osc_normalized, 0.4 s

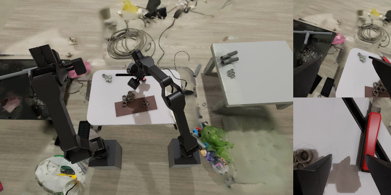R 442 38 51, 21 27 -94, 85 -53 3, 56. L 280 328 383, 71 26 -65, 35 -94 1, 86. Camera -148 -15 943, 46 0 -89, -2 -100 -1

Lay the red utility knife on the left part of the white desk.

[0.327, 0.023, -0.026, 0.243, -0.108, -0.219, -0.31, 0.000, 0.000, 0.000, 0.000, 0.000, 0.000, -1.00]
